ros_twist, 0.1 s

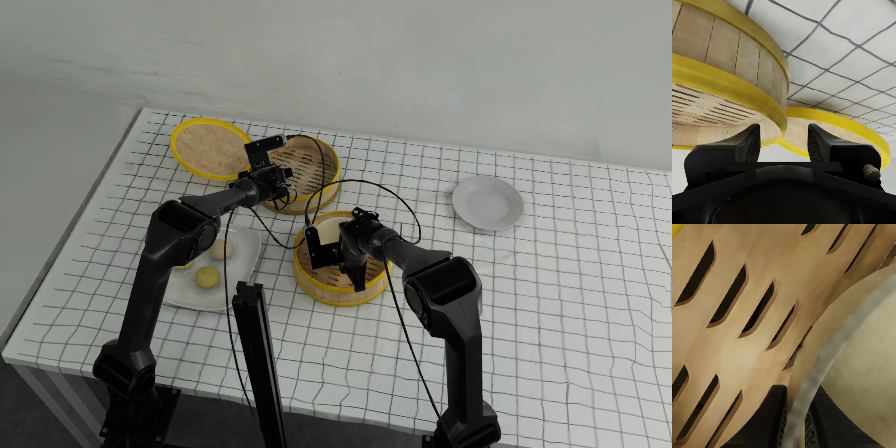R 352 -39 63, 31 16 -94, 85 39 35, 6. L 551 214 81, 63 39 -67, -52 85 0, 40. Camera -411 -153 1137, 63 11 -77, 18 -98 0

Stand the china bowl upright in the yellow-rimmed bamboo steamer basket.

right_twist: {linear: {x: -0.005, y: 0.004, z: 0.001}, angular: {x: 0.00, y: 0.00, z: 0.00}}
right_gripper: {position: 0.000}
left_twist: {linear: {x: 0.000, y: 0.000, z: 0.000}, angular: {x: 0.00, y: 0.00, z: 0.00}}
left_gripper: {position: 0.040}
